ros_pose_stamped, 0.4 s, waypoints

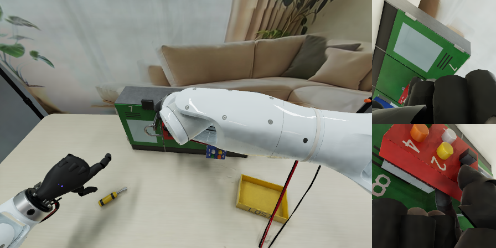R 548 51 232, 4 32 -95, -100 2 -3, 21, tips -4 -136 189, -3 -165 188, -20 -127 109, -5 -129 101, 11 -124 92. L 436 286 166, 68 -19 -71, 60 -41 69, 94, tips -63 75 188, -55 183 194, -34 122 110, -15 126 104, -3 128 97. Camera 161 -12 613, 71 1 -70, 0 -100 -1
right_pose: {position: {x: 0.5479, y: 0.0512, z: 0.2317}, orientation: {x: -0.694, y: 0.701, z: 0.101, w: 0.127}}
right_gripper: {position: 0.0213}
right_thumb: {thumb_x: -0.0038, thumb_y: -0.1362, thumb_z: 0.1894}
right_index: {index_x: -0.0029, index_y: -0.1646, index_z: 0.1877}
right_middle: {middle_x: -0.0198, middle_y: -0.1269, middle_z: 0.1092}
right_ring: {ring_x: -0.0049, ring_y: -0.1289, ring_z: 0.1010}
right_little: {little_x: 0.0110, little_y: -0.1243, little_z: 0.0923}
left_pose: {position: {x: 0.4357, y: 0.2860, z: 0.1657}, orientation: {x: 0.797, y: 0.469, z: 0.262, w: 0.276}}
left_gripper: {position: 0.0935}
left_thumb: {thumb_x: -0.0627, thumb_y: 0.0752, thumb_z: 0.1879}
left_index: {index_x: -0.0551, index_y: 0.1833, index_z: 0.1943}
left_middle: {middle_x: -0.0335, middle_y: 0.1223, middle_z: 0.1099}
left_ring: {ring_x: -0.0148, ring_y: 0.1260, ring_z: 0.1045}
left_little: {little_x: -0.0028, little_y: 0.1281, little_z: 0.0971}

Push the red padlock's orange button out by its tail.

right_pose: {position: {x: 0.5468, y: 0.0506, z: 0.2313}, orientation: {x: -0.695, y: 0.700, z: 0.102, w: 0.127}}
right_gripper: {position: 0.0000}
right_thumb: {thumb_x: -0.0044, thumb_y: -0.1368, thumb_z: 0.1894}
right_index: {index_x: -0.0030, index_y: -0.1648, index_z: 0.1878}
left_pose: {position: {x: 0.4357, y: 0.2861, z: 0.1658}, orientation: {x: 0.797, y: 0.470, z: 0.262, w: 0.276}}
left_gripper: {position: 0.0946}
left_index: {index_x: -0.0550, index_y: 0.1832, index_z: 0.1943}
